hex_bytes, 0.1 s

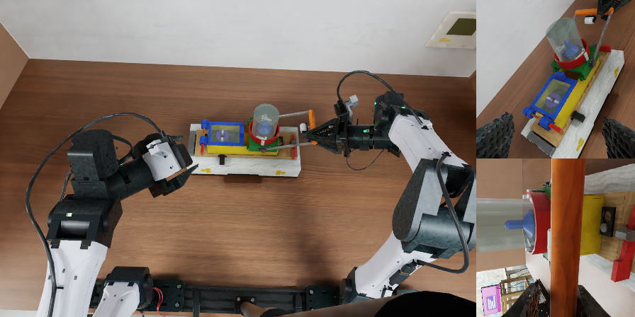R 203 659 396, -89 39 22, 41 91 1, 22. L -95 550 287, 69 39 61, 48 40 -78, 60. Camera 836, 2 89 45, 100 -2 0

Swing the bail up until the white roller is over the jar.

8007778027808077E0BD4800800800800800800534
